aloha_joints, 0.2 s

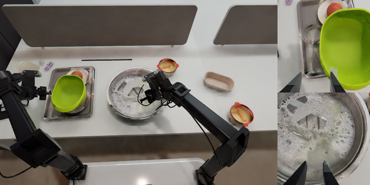R joints 40 96 90 -49 6 9, 347 -35 206, 49 28 -83, 50 -87 0, 26. L joints 42 88 88 -62 23 37, 316 499 227, 57 0 -82, 1 -100 0, 43. Camera -97 24 915, 54 1 -84, 4 -100 2
[0.734, 1.529, 1.531, -1.075, 0.402, 0.641, 0.49, 0.702, 1.676, 1.573, -0.852, 0.103, 0.152, 0.30]

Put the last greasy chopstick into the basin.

done
